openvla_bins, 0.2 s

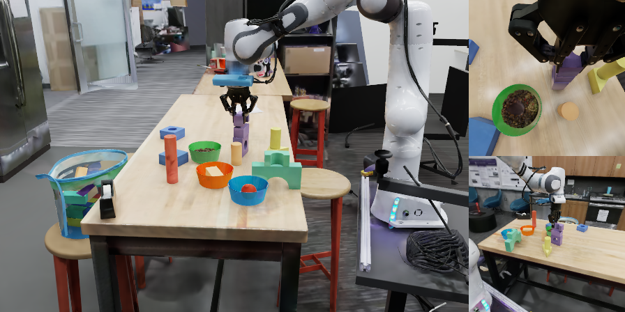R 17 -130 1514, 2 94 35, 95 9 -31, 32. Camera 569, 0 -93 -36

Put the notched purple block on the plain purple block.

128 129 128 128 127 129 1
